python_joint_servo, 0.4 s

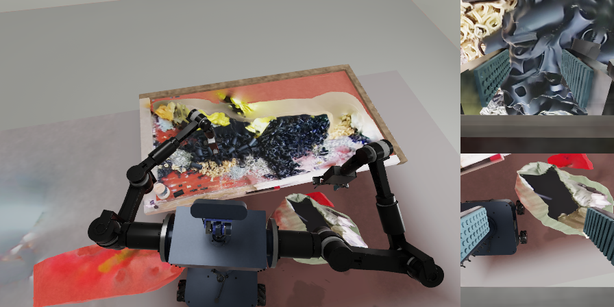R joints 33 -2 -113 103 118 27, 279 -464 367, 3 2 -100, -4 -100 -2, 84. L joints 3 97 -31 95 -76 37, 586 77 146, 20 -8 -98, 95 25 18, 51. Camera -129 -31 1429, 47 1 -88, 5 -100 1
right.servo_j([0.571, -0.040, -1.974, 1.803, 2.061, 0.474])
right.gripper.move(0.084)
left.servo_j([0.047, 1.697, -0.543, 1.667, -1.323, 0.654])
left.gripper.move(0.051)

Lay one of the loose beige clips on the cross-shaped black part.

left.servo_j([0.090, 1.618, -0.704, 1.683, -1.353, 0.257])
left.gripper.move(0.052)
